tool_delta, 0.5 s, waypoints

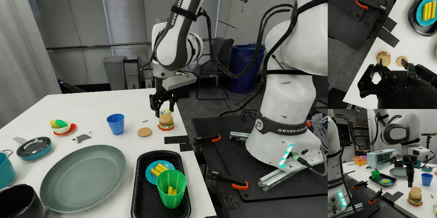R -8 348 602, -3 100 0, -79 -2 -61, 70. Camera 449, -2 48 88, 100 4 0

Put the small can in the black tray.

R389408523502502508501
